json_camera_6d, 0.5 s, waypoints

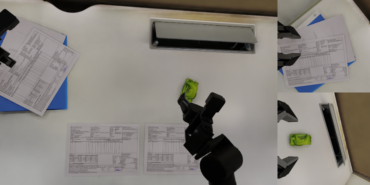R 215 26 853, 15 -55 82, 92 38 8, 90. L -468 -119 791, -12 9 99, 79 61 4, 41. Camera 950, 12 -9 -99
{"right": {"position": [0.215, 0.026, 0.853], "rotation": [0.358, -0.745, -0.563, 0.922, 0.379, 0.084], "gripper": 0.090}, "left": {"position": [-0.468, -0.119, 0.791], "rotation": [0.594, -0.791, 0.146, 0.795, 0.606, 0.044], "gripper": 0.041}}

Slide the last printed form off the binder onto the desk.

{"right": {"position": [0.215, 0.026, 0.853], "rotation": [0.357, -0.746, -0.563, 0.922, 0.379, 0.083], "gripper": 0.090}, "left": {"position": [-0.481, -0.143, 0.791], "rotation": [0.469, -0.873, 0.136, 0.875, 0.480, 0.066], "gripper": 0.042}}
